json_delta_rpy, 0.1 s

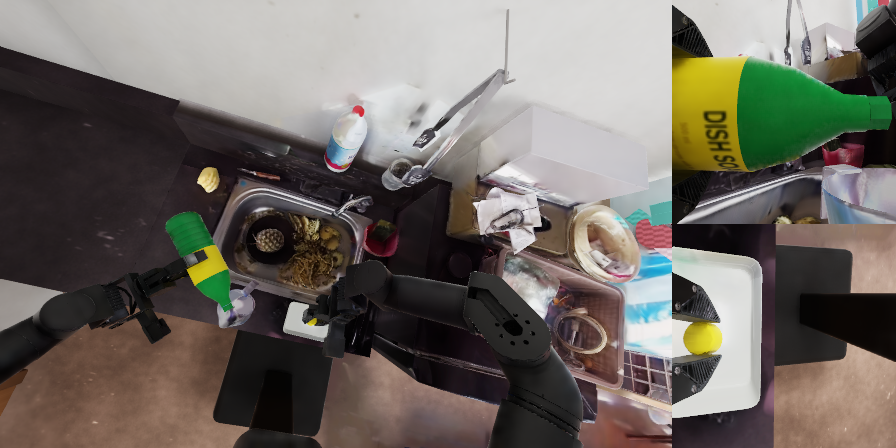R 216 -30 60, -36 22 -91, 5 98 21, 29. L 333 284 198, 70 -71 0, 5 5 -100, 84. Camera 295 59 900, 28 -11 -95, 22 -96 17

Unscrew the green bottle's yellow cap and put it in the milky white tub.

{"right": {"position": {"x": -0.5, "y": 1.2, "z": -6.1}, "rotation": {"roll": 0.1, "pitch": 0.1, "yaw": -0.2}, "grip": 0.00}, "left": {"position": {"x": -1.1, "y": -1.5, "z": 5.2}, "rotation": {"roll": 2.6, "pitch": -2.7, "yaw": -0.1}, "grip": 0.41}}
